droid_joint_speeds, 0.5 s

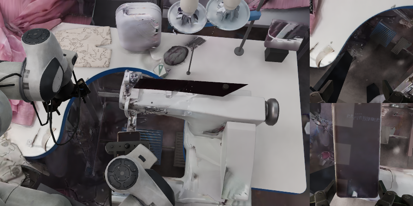R joints 38 -2 26 -150 -8 154 43, 217 115 125, 13 8 -99, 47 -88 -1, 76. L joints 13 -16 3 -156 -5 130 -35, 336 388 151, -12 -11 -99, 80 -59 -3, 88. Camera 91 -32 1200, 33 15 -93, 42 -91 0

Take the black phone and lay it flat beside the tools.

[0.02, 0.25, 0.02, 0.27, -0.24, 0.04, -0.22, 0.59, 0.02, 0.00, -0.02, 0.00, -0.02, 0.00, 0.02, 0.00]
